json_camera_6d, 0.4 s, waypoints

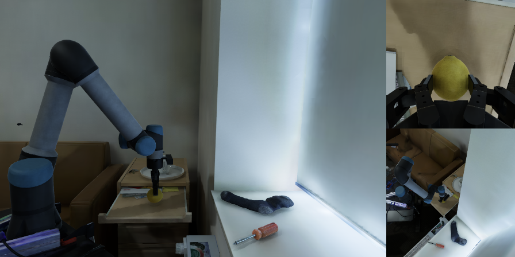R -177 286 1139, -1 99 13, 20 13 -97, 52. Camera 670, 2 -99 -13
{"arm": {"position": [-0.177, 0.286, 1.139], "rotation": [0.979, -0.012, 0.202, 0.202, 0.132, -0.971], "gripper": 0.052}}

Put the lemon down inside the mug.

{"arm": {"position": [-0.199, 0.173, 1.185], "rotation": [0.980, -0.014, 0.201, 0.201, 0.133, -0.971], "gripper": 0.012}}
